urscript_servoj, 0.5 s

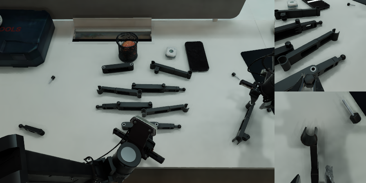R joints -13 114 94 -68 -1 16, 374 -394 69, 0 0 -100, -49 -87 0, 25. L joints -65 99 33 43 -32 -12, 260 -30 81, 80 -46 -38, -50 -87 0, 12. Camera 11 -12 724, 52 4 -85, 6 -100 -1
servoj([-0.2298, 1.9919, 1.6333, -1.1792, -0.0163, 0.2745]) # right
rq_move(183) # right
servoj([-1.1345, 1.7258, 0.5751, 0.7431, -0.5601, -0.2162]) # left
rq_move(219) # left

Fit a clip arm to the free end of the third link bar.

servoj([-0.2261, 2.0411, 1.5091, -1.0057, -0.0129, 0.2800]) # right
rq_move(178) # right
servoj([-1.0653, 1.8347, 0.7073, 0.7342, -0.4981, -0.1847]) # left
rq_move(255) # left
